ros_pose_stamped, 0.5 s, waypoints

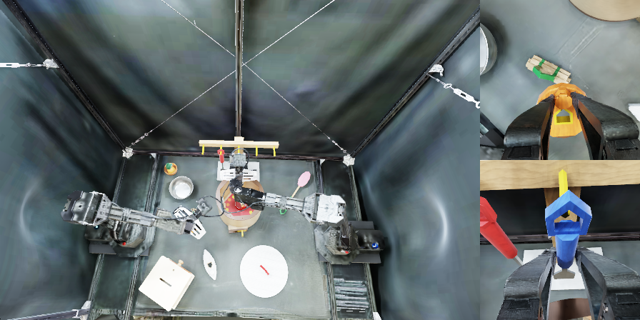R 289 -7 224, 87 2 -49, 2 -100 -1, 18. L 51 179 116, 33 -8 -94, -67 -73 -17, 17. Camera -204 -17 1252, 44 0 -90, 3 -100 1
right_pose: {position: {x: 0.2894, y: -0.0071, z: 0.2241}, orientation: {x: -0.863, y: -0.005, z: -0.505, w: 0.011}}
right_gripper: {position: 0.0176}
left_pose: {position: {x: 0.0514, y: 0.1793, z: 0.1159}, orientation: {x: -0.914, y: 0.369, z: -0.169, w: 0.024}}
left_gripper: {position: 0.0167}

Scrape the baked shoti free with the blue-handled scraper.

right_pose: {position: {x: 0.2691, y: -0.0058, z: 0.2613}, orientation: {x: -0.864, y: -0.003, z: -0.504, w: 0.003}}
right_gripper: {position: 0.0000}
left_pose: {position: {x: 0.1065, y: 0.1618, z: 0.1667}, orientation: {x: -0.877, y: 0.317, z: -0.359, w: 0.034}}
left_gripper: {position: 0.0000}
